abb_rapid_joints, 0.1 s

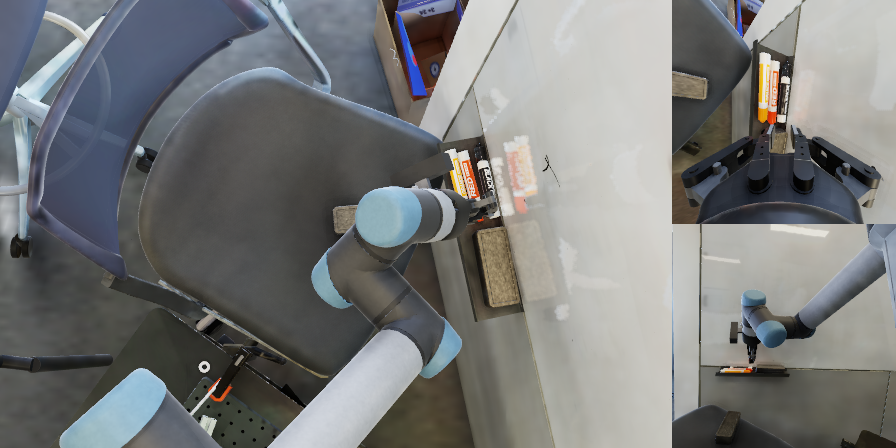R joints -189 -74 112 -160 -107 -69, 635 -40 186, 45 -37 -81, 67 -46 58, 26. Camera 349 25 1410, 11 8 -99, 60 -80 0
MoveAbsJ [-189.2,-74.2,112.4,-159.8,-107.0,-68.9], vmax, fine, tool0;
g_MoveTo 25.6;

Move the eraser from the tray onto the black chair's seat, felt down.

MoveAbsJ [-193.1,-79.3,116.2,-157.3,-104.2,-70.6], vmax, fine, tool0;
g_MoveTo 44.0;
